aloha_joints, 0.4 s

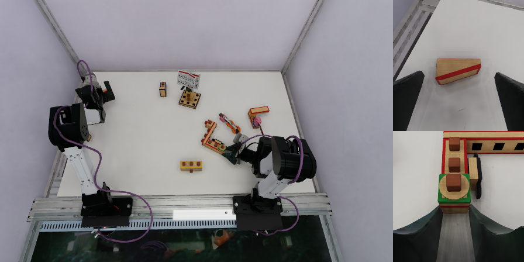R joints -8 94 5 54 -63 -32, 237 -194 21, 48 83 -27, 87 -50 0, 31. L joints 11 124 64 45 -7 -1, 556 429 60, 92 30 -26, 31 -95 -1, 87. Camera -154 -36 928, 48 -3 -88, -2 -100 2
[0.187, 2.169, 1.122, 0.780, -0.117, -0.020, 0.99, -0.132, 1.644, 0.082, 0.939, -1.098, -0.563, 0.36]

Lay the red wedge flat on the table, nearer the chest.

[0.189, 2.201, 1.139, 0.789, -0.115, -0.021, 0.99, -0.132, 1.643, 0.082, 0.938, -1.099, -0.563, 0.62]
